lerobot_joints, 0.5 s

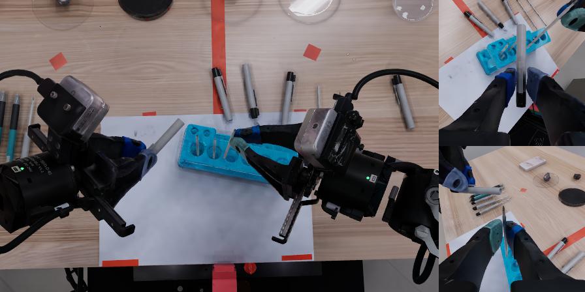R joints -1 45 -39 100 34 28 2, 232 -16 183, 40 88 -26, 87 -45 -18, 2. L joints 14 -33 0 117 -62 -22 67, 219 80 185, 30 -70 -65, -63 -65 42, 9. Camera 157 8 698, 13 -1 -99, -3 -100 0
{"right_j1.pos": -1.2, "right_j2.pos": 45.3, "right_j3.pos": -39.0, "right_j4.pos": 100.3, "right_j5.pos": 33.6, "right_j6.pos": 27.8, "right_j7.pos": 2.3, "right_grip.pos": 2, "left_j1.pos": 14.0, "left_j2.pos": -32.6, "left_j3.pos": -0.2, "left_j4.pos": 117.0, "left_j5.pos": -62.3, "left_j6.pos": -21.6, "left_j7.pos": 66.6, "left_grip.pos": 10}

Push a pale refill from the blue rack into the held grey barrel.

{"right_j1.pos": 4.4, "right_j2.pos": 44.7, "right_j3.pos": -38.6, "right_j4.pos": 99.1, "right_j5.pos": 61.8, "right_j6.pos": 23.4, "right_j7.pos": -15.3, "right_grip.pos": 0, "left_j1.pos": 14.0, "left_j2.pos": -32.6, "left_j3.pos": -0.2, "left_j4.pos": 117.0, "left_j5.pos": -62.3, "left_j6.pos": -21.6, "left_j7.pos": 66.6, "left_grip.pos": 0}
